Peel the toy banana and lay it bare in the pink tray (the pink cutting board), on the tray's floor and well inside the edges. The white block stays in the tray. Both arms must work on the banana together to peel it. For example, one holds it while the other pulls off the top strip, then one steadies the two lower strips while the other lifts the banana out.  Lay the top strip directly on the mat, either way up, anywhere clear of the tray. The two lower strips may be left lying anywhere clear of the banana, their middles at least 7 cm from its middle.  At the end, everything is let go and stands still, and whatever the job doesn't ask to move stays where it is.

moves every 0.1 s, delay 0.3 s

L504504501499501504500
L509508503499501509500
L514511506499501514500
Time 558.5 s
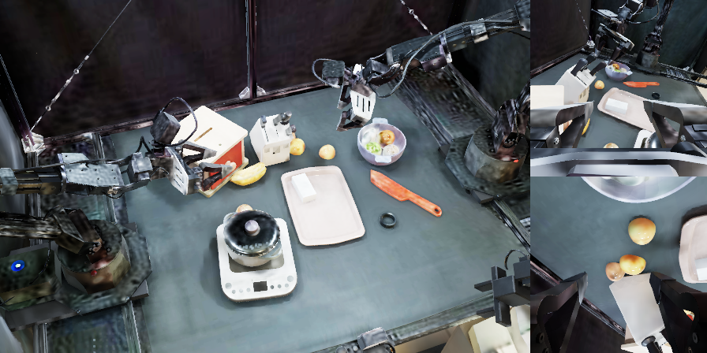C548 R543715489458589520487515402061 L477696436586524546449520584061

L519510507499503517500
L519510508499502519500
L517509509500502520500
L516508509501502519495
L516508509501502519495
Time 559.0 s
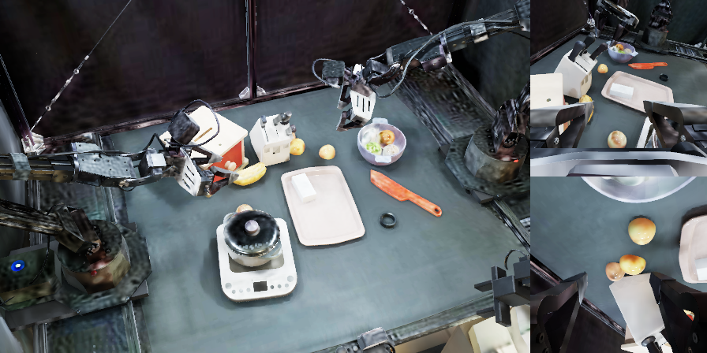C548 R543715489458589520487515402061 L480703437579542544447513584061

L515507510501502520493
L514506510501502520495
L513506510501502519500
L512505510501501519500
L512504509501501519500
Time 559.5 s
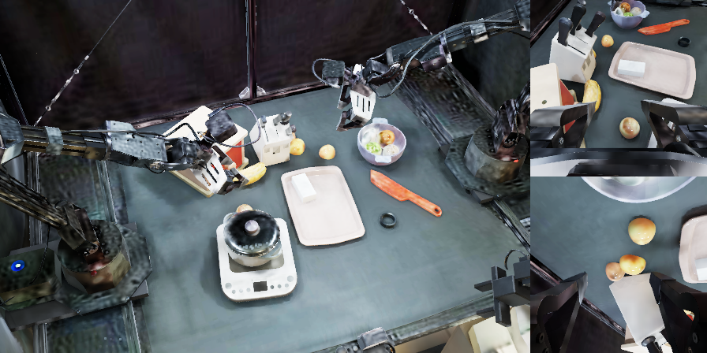C548 R543715489458589520487515402061 L485711441562567541448496585054

L512504509501501519500
L512504510500501519500
L511505511500501519500
L511504511500501519500
L511504511500500518500
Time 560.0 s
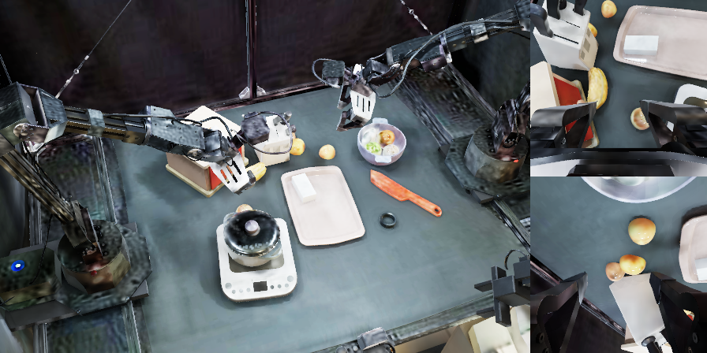C548 R543715489458589520487515402061 L487717445537584540452481586052

L511505511499500518500
L511505511499500518500
L509505512499499518500
L508503511499498516500
L508500509500499511500
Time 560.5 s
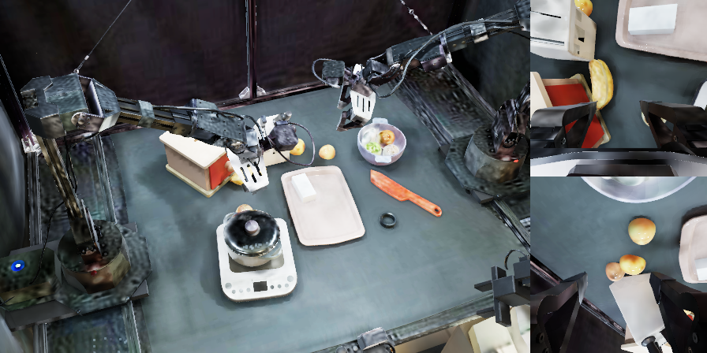C548 R543715489458589520487515402061 L489724449508593537461469587052

L507498508500499508500
L506496508500499506500
L506495508500499505500
L505495508500498504500
L505493507
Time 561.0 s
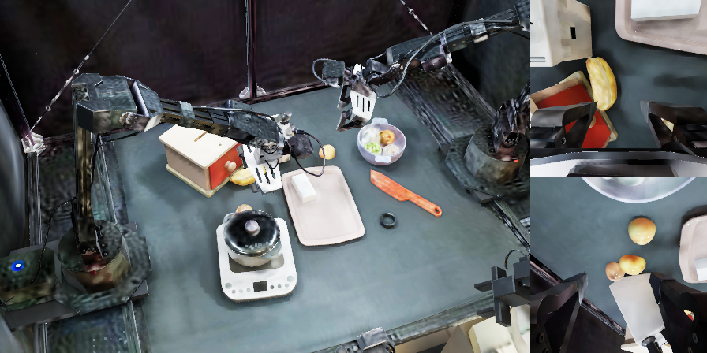C548 R543715489458589520487515402061 L490729453485593533467463587052

L504494508501498502500
L504493509501498502500
L503492508
L504490507
L505489505502500498500
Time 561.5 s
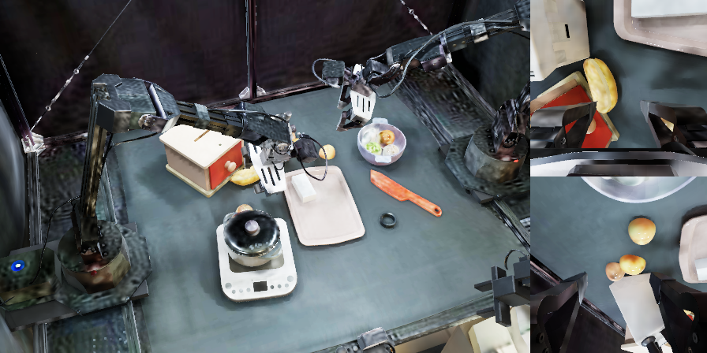C548 R543715489458589520487515402061 L490732454476592531469462587052

L505488505502500497500
L505488505502500497500
L505487505502500497500
L505487505502500497500
L505487505502500497500
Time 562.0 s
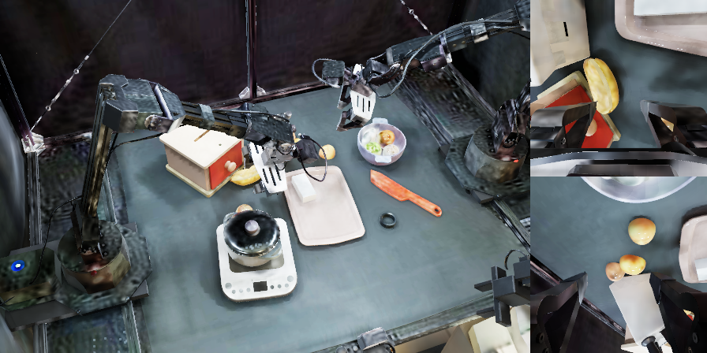C548 R543715489458589520487515402061 L490733455473591530470462587052

L504488505502500497500
L504488505502500497500
L504488505502500497500
L505488504502500497500
L505488505502499497500
L501492508503500497500
L497496512503500497500
L497496511503500497500
L494497510502500498500
L494498509
L494498508502501499500
L495497507
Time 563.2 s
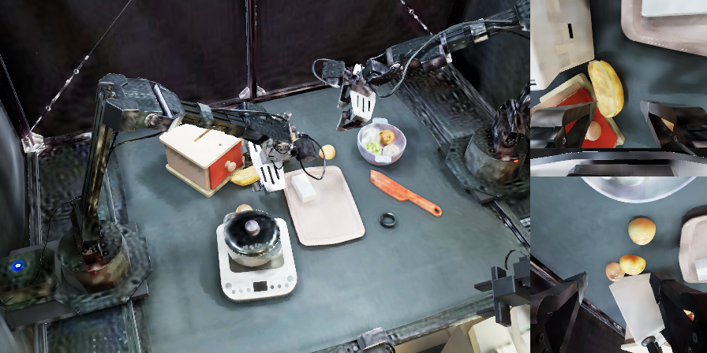C548 R543715489458589520487515402061 L489734457474591532470461587052

L497497506
L497498506
L498498507
L498498507
L499497506
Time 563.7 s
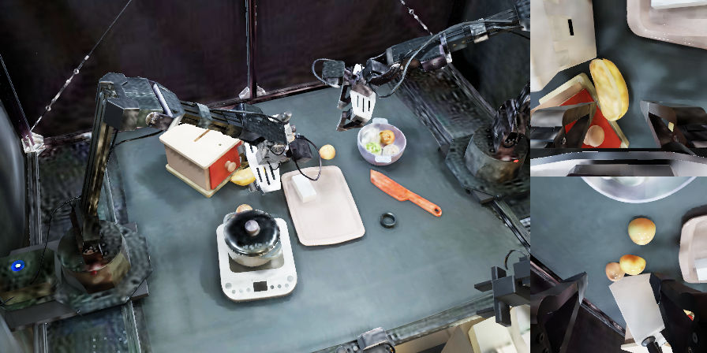C548 R543715489458589520487515402061 L487736459474591533471461587052

L500495504
L500493504
L500492503
L500492503
L500492503
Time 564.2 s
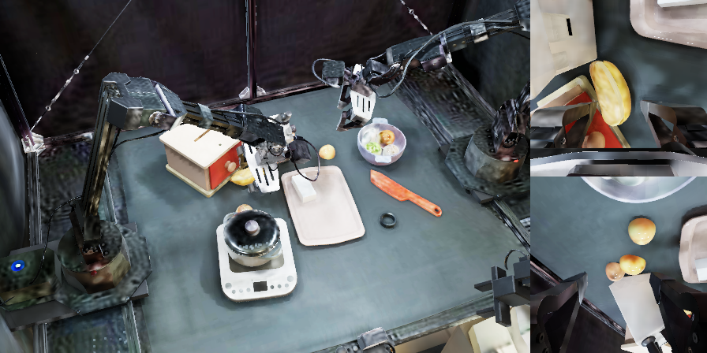C548 R543715489458589520487515402061 L487738460474591533471461587052

L500492503
L500492503
L500492503
L500492503
L500493502
L501492502
L501494501
L501495501
L501495501
L501495501
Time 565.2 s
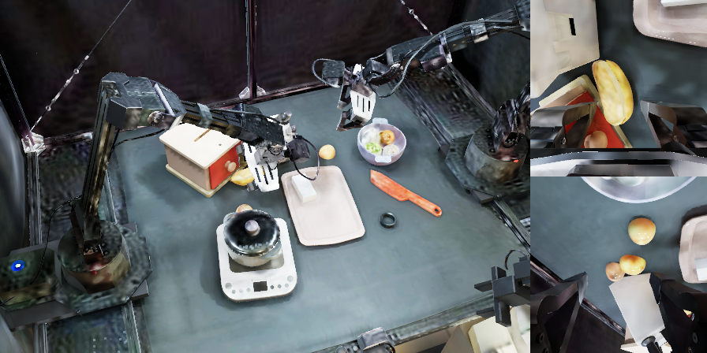C548 R543715489458589520487515402061 L486738461474591533471460587052

L501495501
L501495501
L501495501
L501496501
L501498501
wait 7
L501502501
L501505501499499499500
L501504502
L500506502
L500509501498500500500
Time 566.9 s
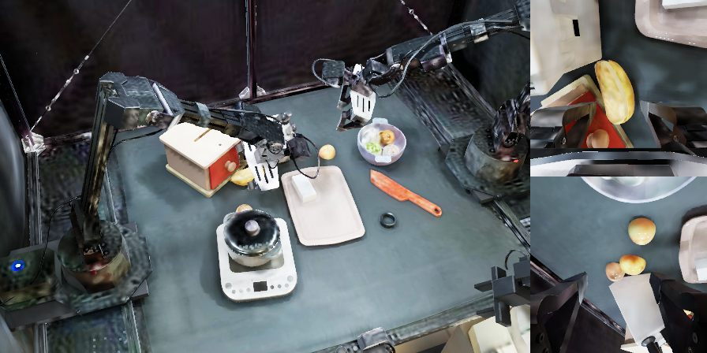C548 R543715489458589520487515402061 L487737461475591534470460587052

L500510501
L499511500497500500500
L499509500
L499508499
L499506499
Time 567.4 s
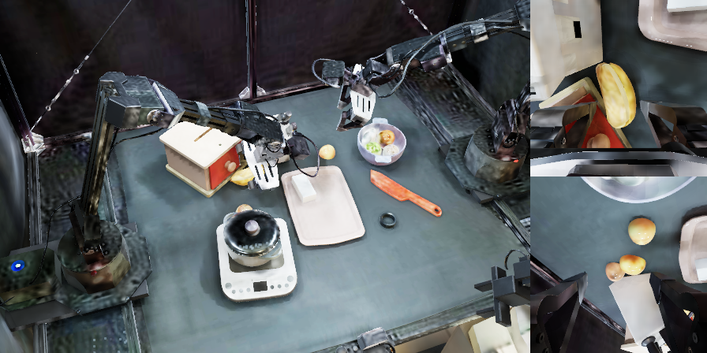C548 R543715489458589520487515402061 L487738462477592532469461587052

L499506499
L499505499
L499505499
L499505499
L499505499
L499505499
L499505499
L499505499
L499505499
L499505499
